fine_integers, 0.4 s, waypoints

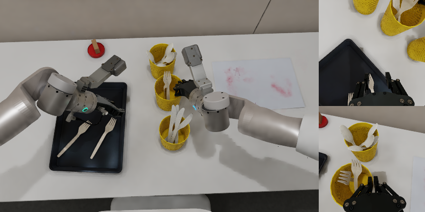R 530 -90 103, 66 23 -71, 32 -95 -2, 5. L 449 116 105, 23 -37 -90, -64 -75 15, 39. Camera 149 -10 852, 38 -1 -93, -3 -100 0
52974,-8986,10261,-27538,-4400,-11219,497,44867,11600,10465,26596,-9271,4989,3858

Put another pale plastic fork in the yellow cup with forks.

52969,-8970,10262,-27528,-4403,-11217,0,41594,15096,5164,30198,-7539,1550,3966
